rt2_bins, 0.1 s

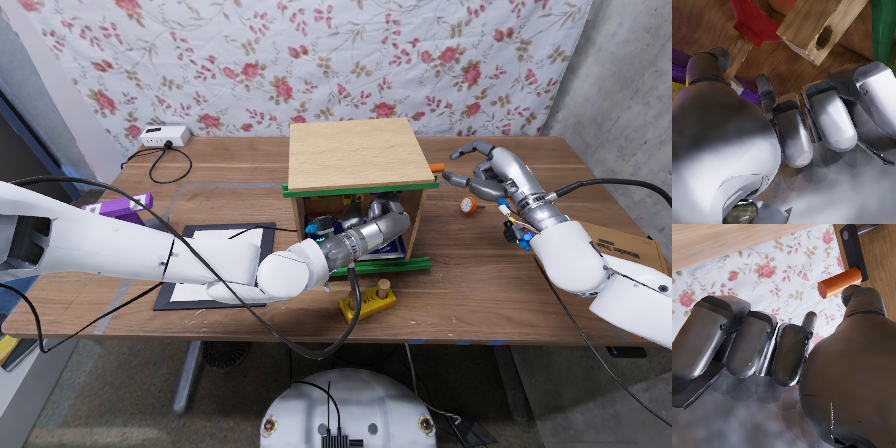R 556 -201 217, 55 67 -50, -83 47 -30, 35, tips -60 -142 229, -58 -185 231, -20 -142 134, -1 -145 130, 17 -145 120. L 526 -50 199, 90 -6 43, -6 -100 -2, 34, tips -77 145 216, -77 190 217, -35 150 115, -16 152 116, 7 157 113. Camera 42 28 609, 68 1 -74, 0 -100 -1

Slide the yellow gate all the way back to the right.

0 128 128 128 128 128 128 155 128 128 128 128 128 128 128 128 128 128 128 128 128 128 128 128 128 128 128 128 128 155 128 128 128 128 128 128 128 128 128 128 128 128 128 128 128
